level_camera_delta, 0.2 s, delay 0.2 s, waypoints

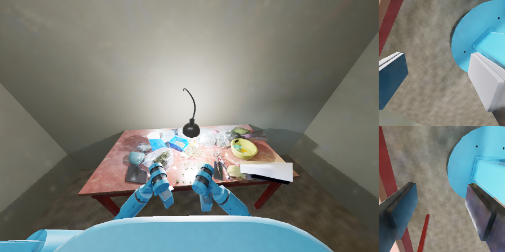R 71 697 269, 0 100 0, 5 0 -100, 49. L -147 696 277, 0 100 0, 64 0 -76, 61. Base. Camera 798, -1 55 83, 100 1 0

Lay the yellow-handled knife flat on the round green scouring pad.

R500500500501500499501 L501500499500499500499 B518493504
